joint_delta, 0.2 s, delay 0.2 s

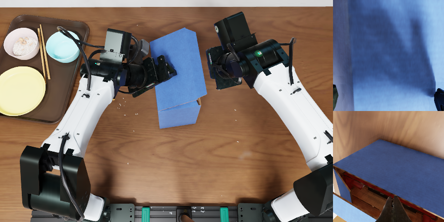R joints 26 99 93 -58 -2 99, 379 -69 223, 39 22 -89, -87 -23 -43, 0. L joints -13 95 73 -39 36 -33, 367 69 189, 27 -65 -71, 9 -72 69, 90. Camera 18 52 908, 33 1 -94, 0 -100 -1

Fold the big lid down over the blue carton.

R509498486505511501500 L500495487497514498501
